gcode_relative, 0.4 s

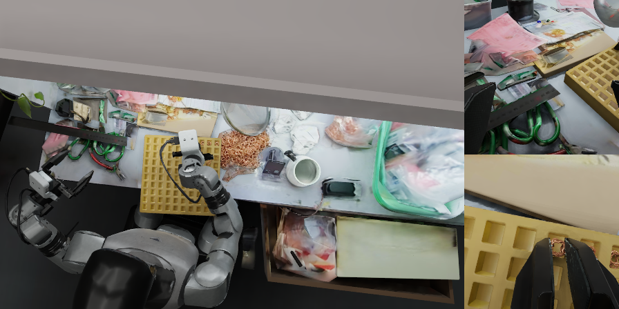R 310 19 46, 55 25 -80, 42 -91 0, 10. L 163 276 174, 88 -38 -27, -39 -92 4, 82. Camera 248 -124 1011, 6 2 -100, 29 -96 0

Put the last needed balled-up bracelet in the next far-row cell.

T1 G91 G1 X-0.3 Y-0.4 Z0.9 A0.1 B0.1 C-0.1 S21.0
